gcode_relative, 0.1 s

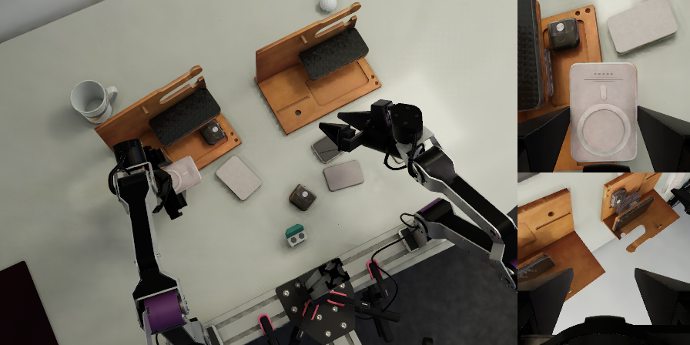R 293 -185 195, 75 51 -42, -19 78 60, 76. L 355 173 104, 19 -38 -90, -98 0 -21, 66. Camera -22 148 1407, 23 -11 -97, -44 -90 0

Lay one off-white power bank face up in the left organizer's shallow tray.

T1 G91 G1 X-7.8 Y-16.2 Z-8.3 A-6.9 B-0.2 C-0.8 S74.7
T2 G91 G1 X8.7 Y6.8 Z-12.9 A2.3 B3.5 C2.7 S25.0
